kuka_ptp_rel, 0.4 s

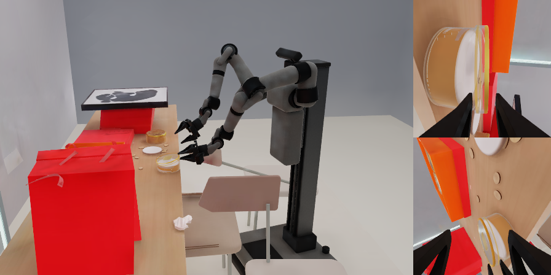R joints 23 150 24 -149 -120 -13 -41, 473 -219 102, 87 11 -47, -48 12 -87, 58. L joints -85 -6 -124 -80 -120 -28 -61, 512 -70 64, 93 -29 -21, 20 -6 98, 24. Camera 992 1643 804, -32 -88 -34, -94 34 0

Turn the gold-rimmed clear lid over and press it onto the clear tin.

R: GRIP(59.9)
L: PTP_REL {A1 -0.28, A2 0.21, A3 0.04, A4 -0.26, A5 -0.02, A6 0.13, A7 0.15}
L: GRIP(21.4)
